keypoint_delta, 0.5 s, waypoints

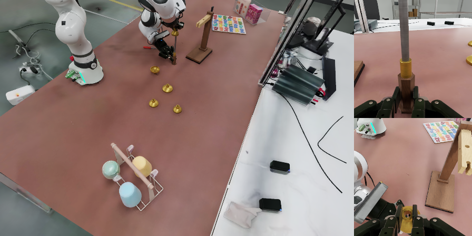R 32 597 1110, 24 72 66, 95 -3 -31, 19. L 33 826 1123, 67 32 -67, -70 -1 -71, 25. Camera 859, 6 80 59, 100 -7 0

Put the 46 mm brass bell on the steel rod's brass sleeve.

R508513506518499496480501508 L501498500515504517480504481
